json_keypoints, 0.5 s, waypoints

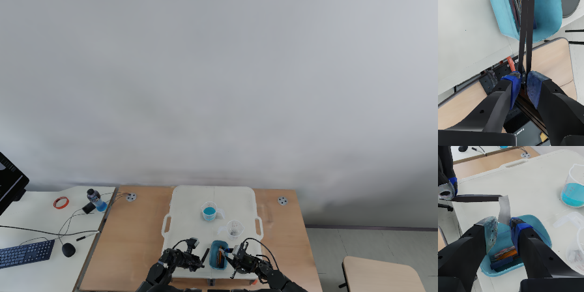R 251 -41 175, 45 83 -34, 88 -47 1, 11. L 211 72 133, 12 -55 -83, -36 -80 48, 7. Camera -88 14 1238, 70 -1 -72, 1 -100 3
{"right": {"points": [197.8, -140.4, 216.1, 237.4, -33.6, 175.3, 265.0, -48.3, 175.6]}, "left": {"points": [196.8, 137.6, 231.9, 205.9, 61.2, 138.9, 215.5, 82.5, 126.2]}}

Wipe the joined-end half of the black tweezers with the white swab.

{"right": {"points": [188.8, -151.3, 213.3, 233.1, -47.2, 171.9, 250.8, -56.7, 171.9]}, "left": {"points": [196.8, 126.1, 184.1, 225.7, 87.5, 73.8, 231.9, 106.3, 70.7]}}
